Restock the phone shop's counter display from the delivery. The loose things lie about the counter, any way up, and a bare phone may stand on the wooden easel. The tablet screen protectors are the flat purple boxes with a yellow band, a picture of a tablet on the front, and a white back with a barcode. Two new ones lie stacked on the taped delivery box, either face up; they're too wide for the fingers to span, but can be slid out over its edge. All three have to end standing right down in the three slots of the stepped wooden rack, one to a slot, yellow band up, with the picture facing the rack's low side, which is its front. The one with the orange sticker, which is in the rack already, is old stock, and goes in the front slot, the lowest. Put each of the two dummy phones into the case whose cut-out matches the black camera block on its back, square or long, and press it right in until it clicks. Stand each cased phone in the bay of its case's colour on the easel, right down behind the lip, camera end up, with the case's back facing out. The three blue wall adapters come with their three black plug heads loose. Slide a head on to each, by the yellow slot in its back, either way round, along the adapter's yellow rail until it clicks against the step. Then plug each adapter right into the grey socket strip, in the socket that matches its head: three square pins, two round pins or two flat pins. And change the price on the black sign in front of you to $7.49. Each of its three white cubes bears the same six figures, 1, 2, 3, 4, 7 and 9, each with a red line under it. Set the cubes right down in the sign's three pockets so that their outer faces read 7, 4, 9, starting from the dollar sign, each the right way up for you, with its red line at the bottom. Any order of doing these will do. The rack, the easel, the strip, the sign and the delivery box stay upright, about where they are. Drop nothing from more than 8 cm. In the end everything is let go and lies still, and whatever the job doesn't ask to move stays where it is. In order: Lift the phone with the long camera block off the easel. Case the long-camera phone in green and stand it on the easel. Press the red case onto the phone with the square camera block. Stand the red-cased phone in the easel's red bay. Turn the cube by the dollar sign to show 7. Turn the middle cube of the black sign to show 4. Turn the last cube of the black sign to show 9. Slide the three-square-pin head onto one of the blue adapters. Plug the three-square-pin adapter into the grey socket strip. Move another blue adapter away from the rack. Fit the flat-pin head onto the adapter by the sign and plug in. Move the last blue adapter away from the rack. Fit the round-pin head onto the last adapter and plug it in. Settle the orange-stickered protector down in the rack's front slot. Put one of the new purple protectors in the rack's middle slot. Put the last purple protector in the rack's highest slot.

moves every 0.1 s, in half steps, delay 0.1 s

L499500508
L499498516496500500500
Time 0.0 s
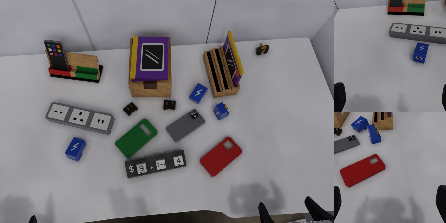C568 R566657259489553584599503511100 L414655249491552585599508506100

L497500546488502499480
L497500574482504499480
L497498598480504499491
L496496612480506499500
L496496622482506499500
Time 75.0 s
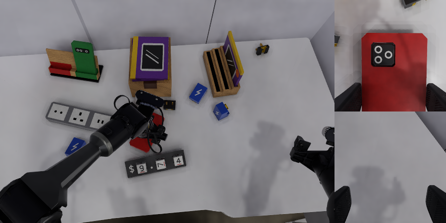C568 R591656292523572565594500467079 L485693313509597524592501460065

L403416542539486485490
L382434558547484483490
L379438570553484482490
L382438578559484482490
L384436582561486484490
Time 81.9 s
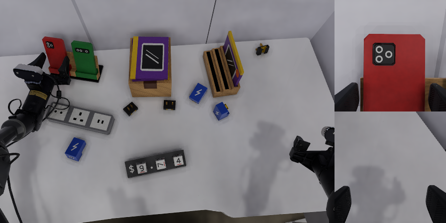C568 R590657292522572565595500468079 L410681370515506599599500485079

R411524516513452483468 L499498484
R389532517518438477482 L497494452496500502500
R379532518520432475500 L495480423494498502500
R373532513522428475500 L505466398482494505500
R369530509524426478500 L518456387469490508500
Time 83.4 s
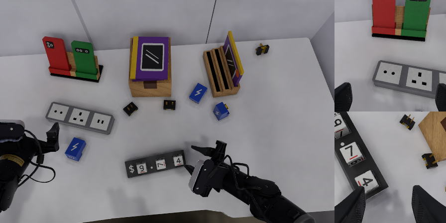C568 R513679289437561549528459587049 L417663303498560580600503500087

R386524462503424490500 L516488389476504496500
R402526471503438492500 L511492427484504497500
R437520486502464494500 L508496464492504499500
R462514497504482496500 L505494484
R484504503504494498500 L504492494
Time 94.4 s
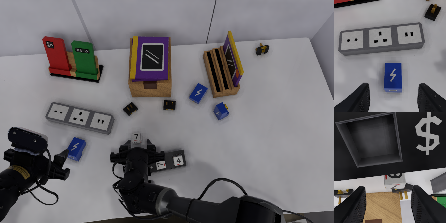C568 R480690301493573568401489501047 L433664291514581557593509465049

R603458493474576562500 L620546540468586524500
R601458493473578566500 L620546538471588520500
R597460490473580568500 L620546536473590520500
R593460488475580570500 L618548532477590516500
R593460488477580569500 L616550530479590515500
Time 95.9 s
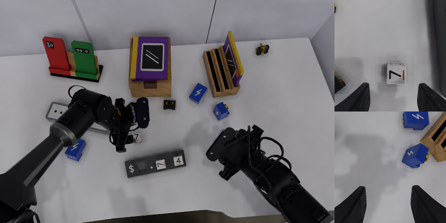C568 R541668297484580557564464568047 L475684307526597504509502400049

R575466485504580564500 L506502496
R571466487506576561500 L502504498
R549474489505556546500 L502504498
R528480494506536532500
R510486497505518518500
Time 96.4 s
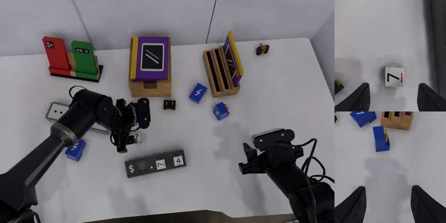C568 R557663294488574566597495524047 L475684307526596503509501400049

R502490498503508508500
R498490498504502504500
R496490498
R498492498
R496492498
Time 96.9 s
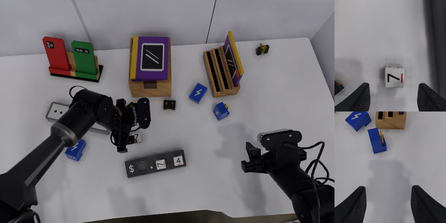C568 R558663294488573567598500518047 L475684307526596504509501400049

R498494498
R498496500
hold
hold
hold
L504516500
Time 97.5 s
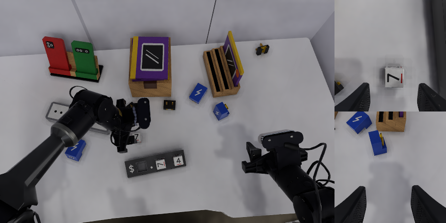C568 R558662294488572568598500518047 L475685307526596503509501400049

L508530501
L508530501
L508528501
L506524500
L506522500
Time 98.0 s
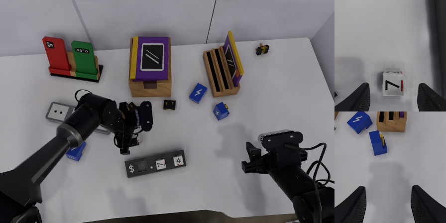C568 R558662294487572568598500518047 L477690307526596503509501400049

L506520500
L504514500
L504512502
L504512502
L506516500
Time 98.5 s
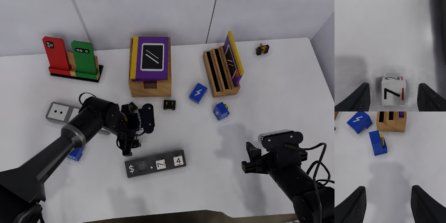C568 R558662294487572568598500518047 L477694307526596503509501400049

L504512500
L502506500
hold
hold
hold
L500500500500502500466
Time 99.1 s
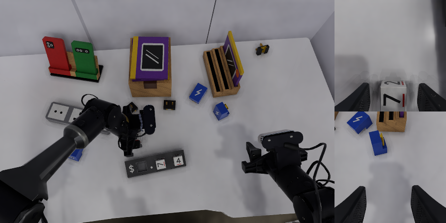C568 R558662294487572568598500518047 L478695307526596503509501400049

L500500500500502500466
L500500502500502500480
L500500500500500500489
L500500500500500500489
L500500500500500500489
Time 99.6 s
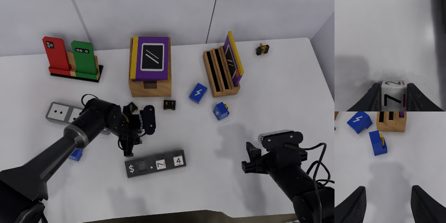C568 R557662294487572568598500518047 L478695307526596503508501400025

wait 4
L500492500
L498486500
L499464490502498502490
L501442484506496504490
L505426452519490511490
L509422426533484516490
L513436401545482515490
L517450395553480510490
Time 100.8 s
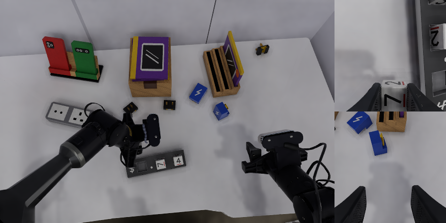C568 R557662294487572568598500518047 L480686297519597513512511401025

L518472409552486500490
L521486425549490491490
L517504463533494488490
L511514493521496489490
L505510510513498493490
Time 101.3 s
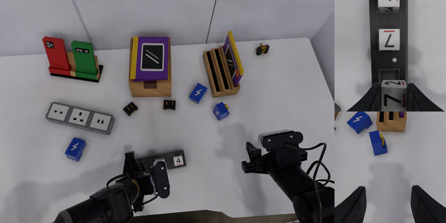C568 R557662294487572568598500518047 L483685279514590542518539410025

L501504514508500495490
L501500510506500496490
L501498508
L499498508
L500498506
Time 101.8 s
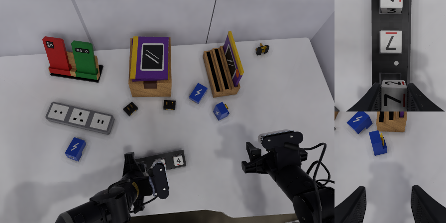C568 R557662294487572568598500518047 L483686280517588545519542411025

L500498506
L500498506
L500498506
L500498504
hold
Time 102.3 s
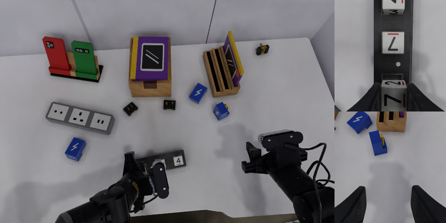C568 R557662294487572568598500518047 L484686280517587546519543412025

hold
hold
L500506504
L500512506
L499516508
L499516508
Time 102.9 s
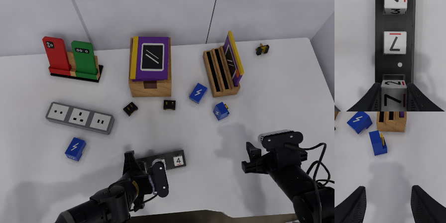C568 R557662294487572568598500518047 L483687281517587546520543412025

L500516506498500502490
L500512504
L500506502
hold
hold
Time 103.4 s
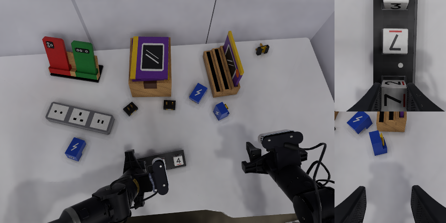C568 R557662294487572568598500518047 L483689282516587546520543412025

hold
L502504502
L502508504
L502510506
L502512506
L500512506
L500514506
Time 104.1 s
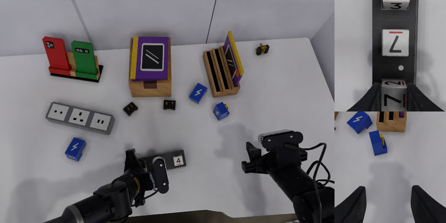C568 R557662294487572568598500518047 L483691283516588545519542412026

L498510504
L498506502
L498504500
L500500500
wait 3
R492502499498494498500 L500500500500500500523
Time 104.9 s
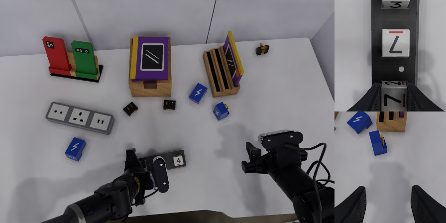C568 R557662294487572568598500518047 L483692284516587546519543412026

R484504497496488494500 L500500500500500500523
R454512493493468482500 L498492496500500500515
R431518489488450471500 L499484492
R413526486487436461500 L485462481500498498500
R407532484485430453500 L474438470498494496500
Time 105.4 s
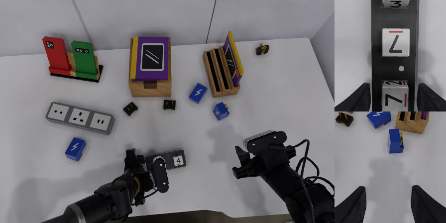C568 R548663293480575563592493538047 L483691284516587546519543412047

R401534479487428449500 L441430478495476486500
R401534479490428447500 L413436488492462477500
R401534477496430446500 L390446501492448469500
R401534477500430446500 L379452508494440464500
R401536477502430446500 L377454508497436462500
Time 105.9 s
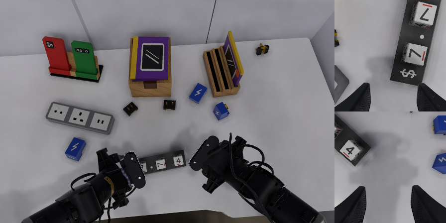C568 R526670288479587545554472579047 L468678282518586548544537418047

R401532477506432446500 L377452508499434460500
R403534477510434447500 L381452506505434458500
R405534478513436449500 L383452504507434458500
R425538487513450459500 L384452502511432459500
R444542498510464469500 L384452500515430461500
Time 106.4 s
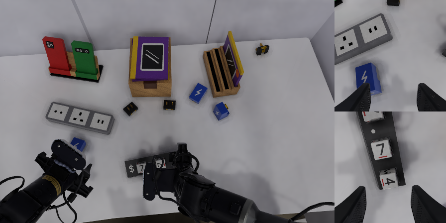C568 R503677282488591541499459591047 L442670284514581557585521451047

R473534508507482480500 L392454499519434463500
R491524513505492488500 L398456497520436467500
R497510512504498494500 L430466497516454475500
R497504510 L458476497511472483500
R499502510 L484486499507488488500
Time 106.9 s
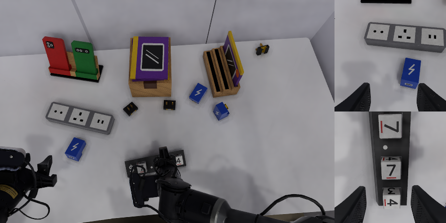C568 R498682282493591542485458589047 L420662284501572569600504494047

R499502508 L496490500504496494500
R499502508 L504492500
R499502508 L504492498
R500502506 L504492498
R500500504 L504492498
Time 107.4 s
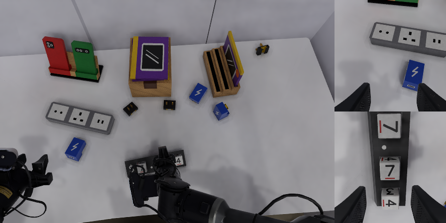C568 R498683282494590543484457589047 L419662284500572570600501498047

L504494500
L504496500
hold
hold
hold
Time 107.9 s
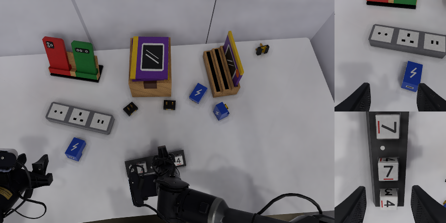C568 R498683283494590543483456588047 L419661284501571571600501498048

hold
R499516508
R497528514
R497528512
R499530512
R501528510
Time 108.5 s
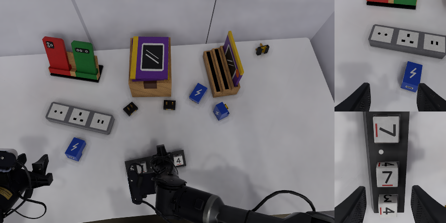C568 R497686284494590543484456588047 L419661284501571571600501498048

R501528510
R501524508
R502520506
R502518506
R504520506
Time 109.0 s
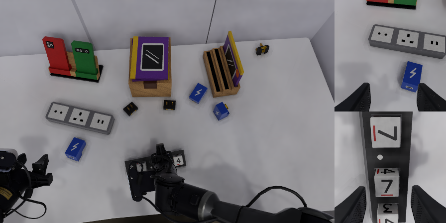C568 R496690286494590543484456588047 L419661284501571571600501498048

R504522506
R504518504
R504512502
R504506500
R504506500
